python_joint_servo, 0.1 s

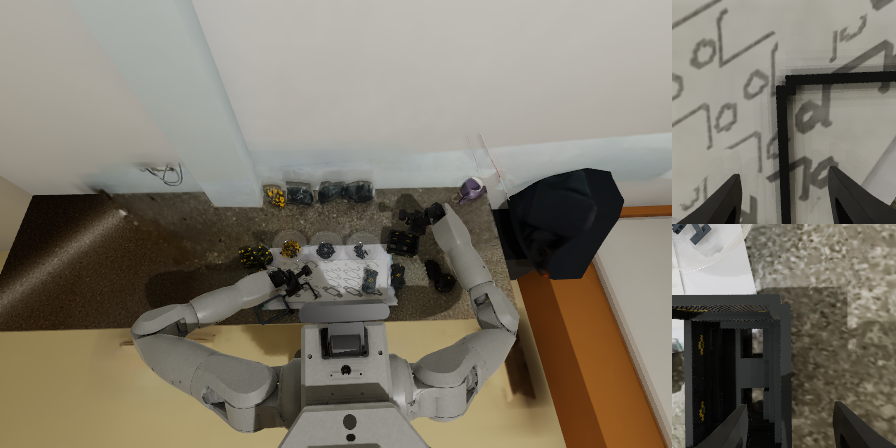R joints -30 -49 36 79 6 -23 73, 622 -327 150, 11 41 -91, 97 -24 1, 44. L joints 47 60 -90 -111 52 49 1, 408 180 58, 14 -23 -96, -87 -50 0, 45. Camera 31 24 1465, 43 -2 -90, -4 -100 0
right.servo_j([-0.522, -0.847, 0.620, 1.383, 0.098, -0.397, 1.267])
right.gripper.move(0.044)
left.servo_j([0.815, 1.055, -1.567, -1.943, 0.910, 0.860, 0.020])
left.gripper.move(0.045)

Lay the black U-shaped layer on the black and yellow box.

right.servo_j([-0.517, -0.842, 0.623, 1.375, 0.100, -0.393, 1.259])
left.servo_j([0.816, 1.056, -1.574, -1.936, 0.901, 0.853, 0.027])
left.gripper.move(0.044)
